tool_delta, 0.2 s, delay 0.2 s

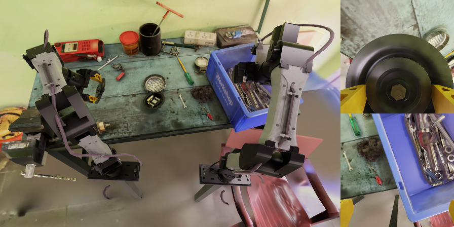R 292 540 446, 1 88 47, 100 1 -5, 94. L -286 649 471, 49 84 22, 20 -35 91, 64. Camera 846, 1 87 49, 100 -1 0

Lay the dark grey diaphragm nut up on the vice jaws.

R500500500 L535480452503526480459
